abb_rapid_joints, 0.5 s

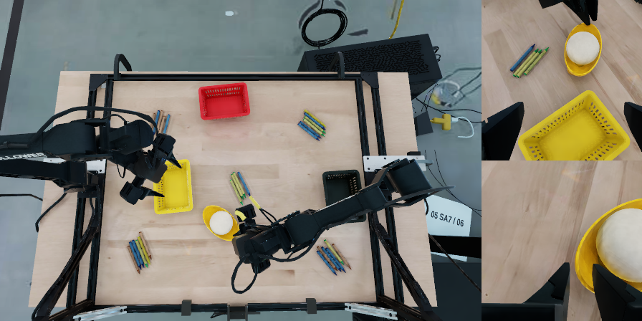R joints 25 114 71 -8 12 1, -177 -2 70, -8 63 -77, 95 28 14, 17. L joints 8 66 57 -48 22 30, -24 173 213, -31 -55 -78, -88 48 1, 79. Camera -141 -6 983, 21 -1 -98, -1 -100 1
T_ROB_R: MoveAbsJ [25.3,113.6,70.8,-7.9,11.7,1.5], vmax, fine, tool0;
T_ROB_R: g_MoveTo 16.7;
T_ROB_L: MoveAbsJ [8.1,66.0,57.1,-48.3,22.1,29.5], vmax, fine, tool0;
T_ROB_L: g_MoveTo 79.0;

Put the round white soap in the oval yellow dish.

T_ROB_R: MoveAbsJ [27.5,100.0,70.0,-21.2,13.2,3.2], vmax, fine, tool0;
T_ROB_R: g_MoveTo 59.8;
T_ROB_L: g_MoveTo 79.8;
